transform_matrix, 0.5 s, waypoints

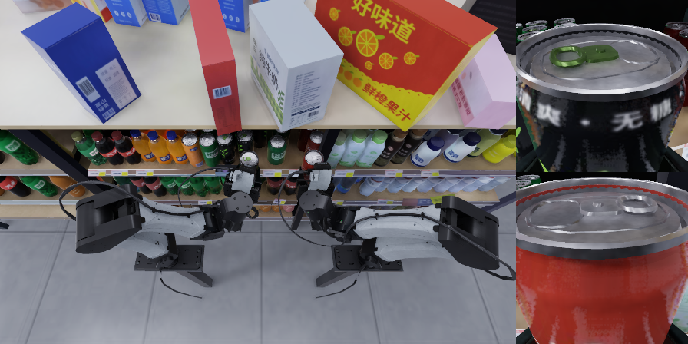R 235 -130 142, 98 4 -20, 4 -100 0, 57. L 231 62 152, 97 -21 -15, -22 -97 -5, 57. Camera -162 27 869, 47 1 -88, 0 -100 0
right matrix: 0.204 0.043 0.978 0.235 0.011 -0.999 0.041 -0.130 0.979 0.003 -0.204 0.142; gripper: 0.057
left matrix: 0.138 -0.222 0.965 0.231 -0.079 -0.974 -0.213 0.062 0.987 -0.047 -0.152 0.152; gripper: 0.057

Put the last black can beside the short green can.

right matrix: 0.184 -0.049 0.982 0.251 0.013 -0.999 -0.052 -0.101 0.983 0.023 -0.184 0.097; gripper: 0.043
left matrix: 0.131 -0.183 0.974 0.219 -0.036 -0.983 -0.179 0.087 0.991 -0.012 -0.135 0.159; gripper: 0.043
